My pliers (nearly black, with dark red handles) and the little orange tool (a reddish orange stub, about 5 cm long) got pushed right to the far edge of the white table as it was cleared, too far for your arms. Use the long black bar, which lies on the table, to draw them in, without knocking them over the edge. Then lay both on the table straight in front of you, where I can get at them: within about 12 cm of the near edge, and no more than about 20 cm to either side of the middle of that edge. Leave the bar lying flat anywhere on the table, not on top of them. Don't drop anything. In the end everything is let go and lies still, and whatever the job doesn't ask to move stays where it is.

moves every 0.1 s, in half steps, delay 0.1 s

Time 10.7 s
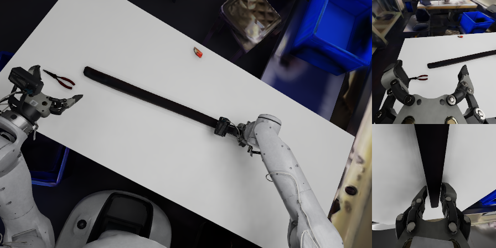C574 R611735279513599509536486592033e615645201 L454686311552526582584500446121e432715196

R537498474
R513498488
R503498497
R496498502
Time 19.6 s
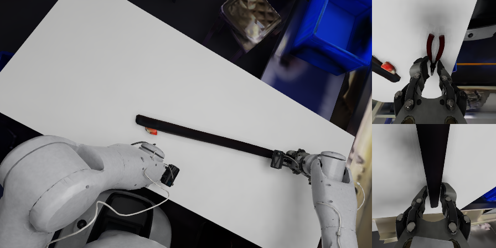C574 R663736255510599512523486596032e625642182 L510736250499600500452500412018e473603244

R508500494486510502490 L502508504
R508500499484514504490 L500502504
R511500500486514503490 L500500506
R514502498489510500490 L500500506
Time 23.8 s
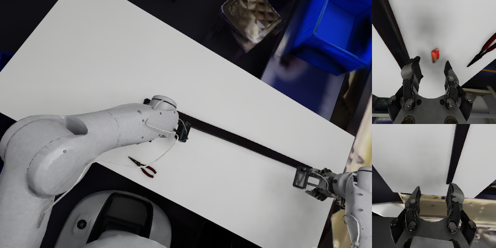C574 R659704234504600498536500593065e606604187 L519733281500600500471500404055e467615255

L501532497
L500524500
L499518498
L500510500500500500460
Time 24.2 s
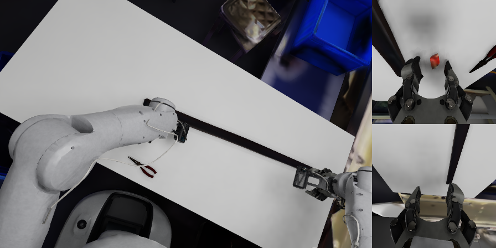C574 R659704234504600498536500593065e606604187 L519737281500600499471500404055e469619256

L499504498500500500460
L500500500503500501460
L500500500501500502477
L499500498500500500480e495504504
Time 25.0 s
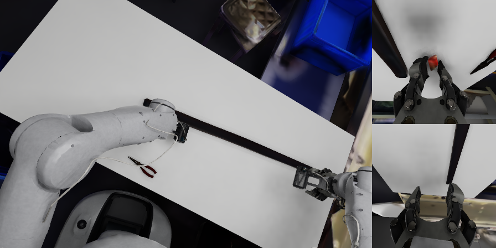C574 R659704234504600498536500593065e606604187 L519738281500600500471500404021e468620256

hold
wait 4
L500492500
L499484498
L508466484
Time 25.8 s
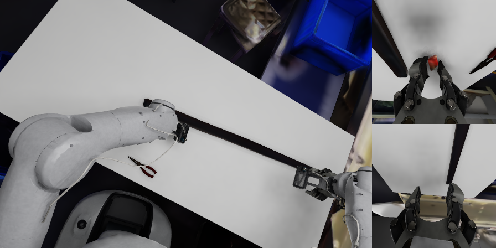C574 R659704234504600498536500593065e606604187 L519737281500600500471500404021e468619256

L518456469
L531456444
L539462426
L546476408e514486486
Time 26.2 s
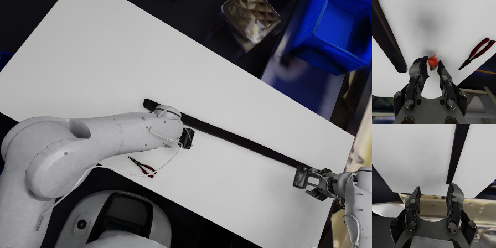C574 R659704234504600498536500593065e606604187 L524729271500600500472500404021e469613253

L549486404e518498491
L551498393
L549504393
L544510402
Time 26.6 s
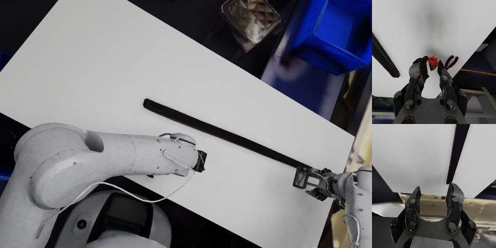C574 R659704234504600498536500593065e606604187 L534728251500600501472501404021e474613250

L543516409e535532496
L534528424e528546506
L530536431
L520536459
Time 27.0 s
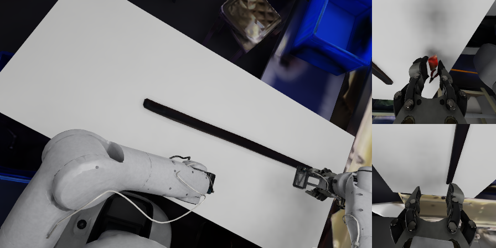C574 R659704234504600498536500593065e606604187 L541732236500600501472501404021e481618249

L512532476
L503524492e498536516
L501516497e491536521
L502508495
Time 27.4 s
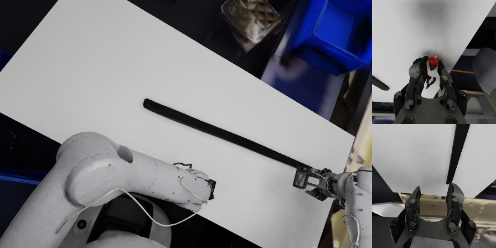C574 R659704234504600498536500593065e606604187 L542737233500600501471501404021e483623249

hold
hold
hold
L501500502500500500536
L501500502500500500536
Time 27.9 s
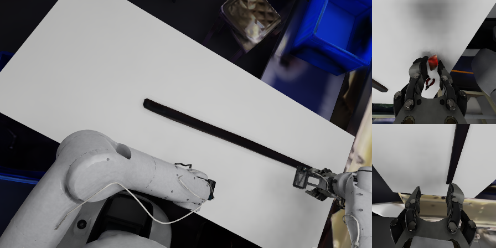C574 R659704234504600498536500593065e606604187 L542738233500600500471500404026e483625250

L501500502500500500529
L500500500500500500509
hold
hold
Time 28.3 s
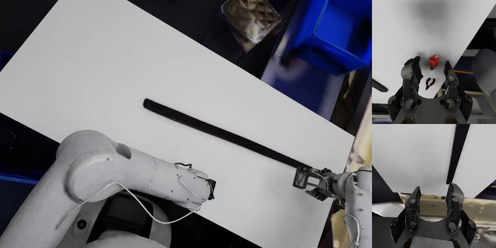C574 R659704234504600498536500593065e606604187 L542738233500600500471500404055e482625250

hold
L500486500
L500474500
L495450504
L489434509e459476517
L473432528e439474525
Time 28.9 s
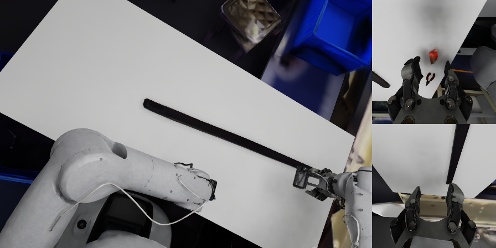C574 R659704234504600498536500593065e606604187 L541731234499600500471500404055e479621251

L458440539
L435450557
L423460566
L416466573
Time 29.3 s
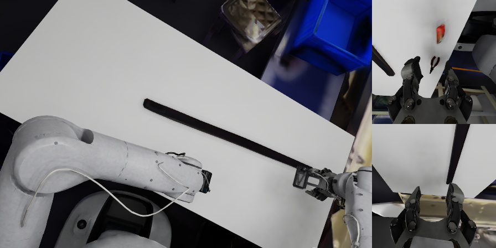C574 R659704234504600498536500593065e606604187 L531719243500600500470500404055e465615256

L416466573e397488516
L416466573e395496513
L418466570
L417466571
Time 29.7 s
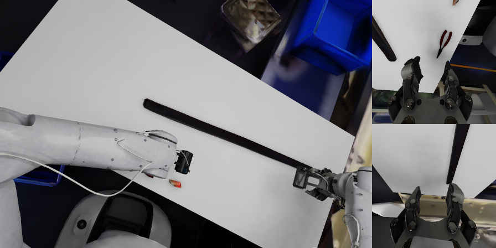C574 R659704234504600498536500593065e606604187 L512712259500600500470500405055e442612258

L416466573
L423470566
L432472560e429512490
L451478544e448514493
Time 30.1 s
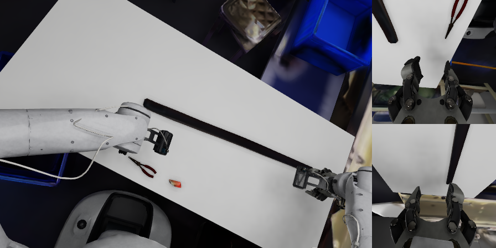C574 R659704234504600498536500593065e606604187 L497706271499600500470500405055e428611256

L471486529
L487494512
L496498506
hold
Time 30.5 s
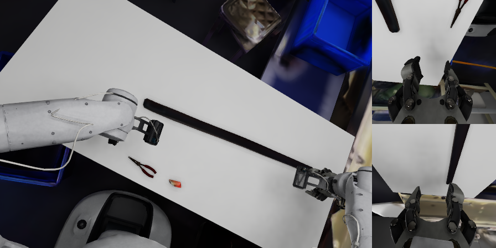C574 R659704234504600498536500593065e606604187 L492704276500600500471500404055e421613255

hold
hold
hold
hold
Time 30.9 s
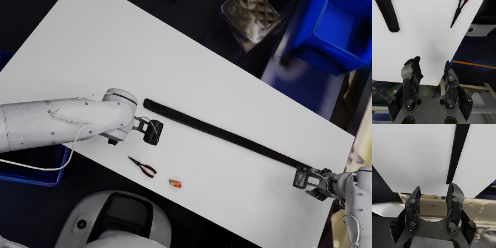C574 R659704234504600498536500593065e606604187 L492704276500600500471500404055e421613255

hold
hold
hold
hold
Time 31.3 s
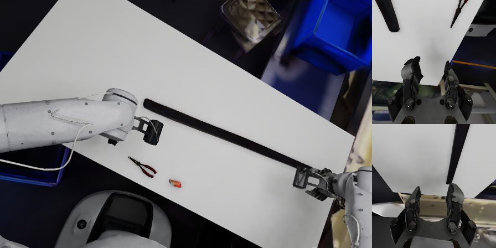C574 R659704234504600498536500593065e606604187 L492704276500600500471500404055e421613255

hold
hold
hold
hold
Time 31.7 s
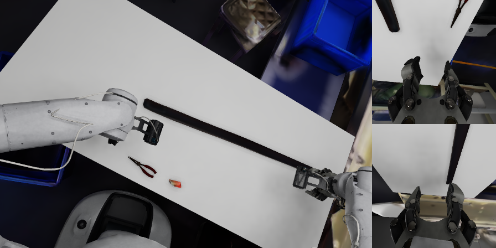C574 R659704234504600498536500593065e606604187 L492704276500600500471500404055e421613255

done
